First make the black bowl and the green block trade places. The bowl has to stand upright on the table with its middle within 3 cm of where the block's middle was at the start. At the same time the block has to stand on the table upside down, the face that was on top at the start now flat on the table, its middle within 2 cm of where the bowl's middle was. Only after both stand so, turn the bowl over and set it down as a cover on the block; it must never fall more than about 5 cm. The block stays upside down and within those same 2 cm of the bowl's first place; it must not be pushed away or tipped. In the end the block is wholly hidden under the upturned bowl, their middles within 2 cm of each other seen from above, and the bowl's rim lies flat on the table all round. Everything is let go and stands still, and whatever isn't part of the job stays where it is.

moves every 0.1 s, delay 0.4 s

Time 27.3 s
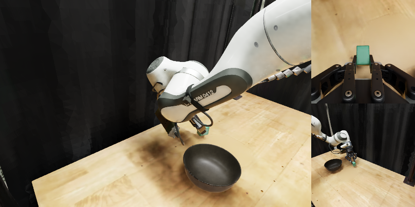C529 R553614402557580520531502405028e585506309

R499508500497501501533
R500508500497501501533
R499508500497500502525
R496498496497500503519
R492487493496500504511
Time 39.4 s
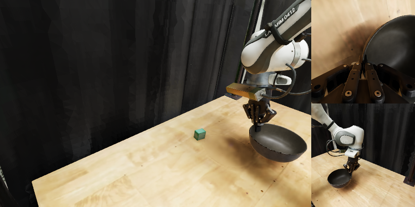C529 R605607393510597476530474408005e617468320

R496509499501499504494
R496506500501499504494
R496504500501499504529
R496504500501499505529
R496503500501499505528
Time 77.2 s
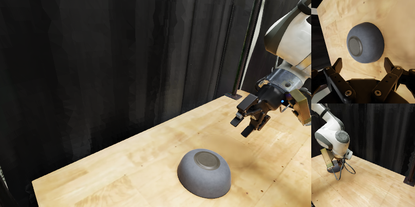C529 R568586368440576474569565532087e622455301

R505500491
R503498492
R501497493
R500496495
R500496497
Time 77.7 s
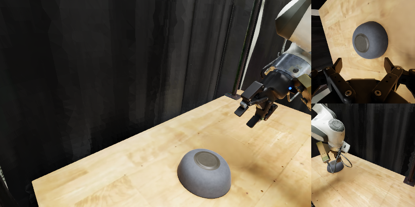C529 R569581366441577476571564530087e633449297

R500498499
hold
hold
hold
R500502501
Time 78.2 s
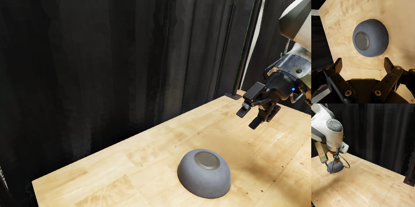C529 R570580364440576476571565529087e635448296

R500502501
R500502501
hold
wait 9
R499499501
R499499501
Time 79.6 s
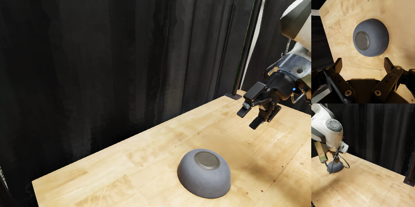C529 R570580364440577476571564529087e635448296

R499499501
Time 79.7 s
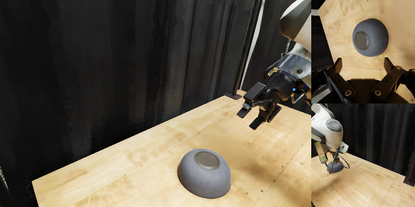C529 R570580364441577476571564529087e635448296

done
